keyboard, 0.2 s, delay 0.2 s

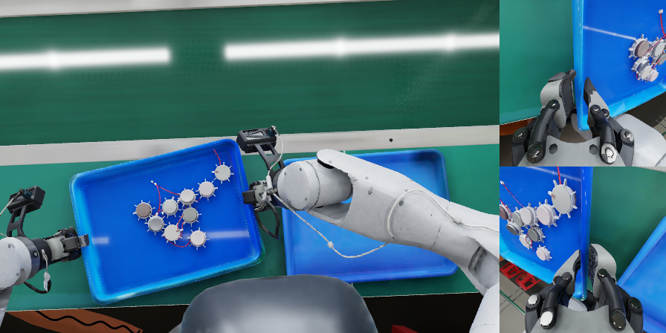R 1 1220 161, -47 88 2, 86 46 22, 10. L -325 1220 77, 40 88 25, 86 -45 23, 10. Camera 1294, 0 98 18, 100 0 0

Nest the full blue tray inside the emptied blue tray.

R> d11 x10 L> d10 w1 x10
